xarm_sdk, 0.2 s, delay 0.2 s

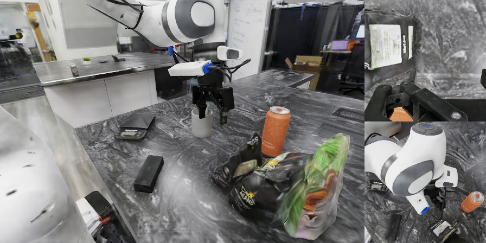R 433 -122 133, -9 -15 -99, 23 96 -16, 87. Camera 11 -383 385, 66 60 -45, 66 -75 -4
arm.set_servo_cartesian([433.0, -121.6, 133.2, -170.5, -3.1, 166.2])
arm.set_gripper_position(850)

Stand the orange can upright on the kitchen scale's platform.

arm.set_servo_cartesian([479.3, -176.5, 162.3, -173.5, -3.0, 173.3])
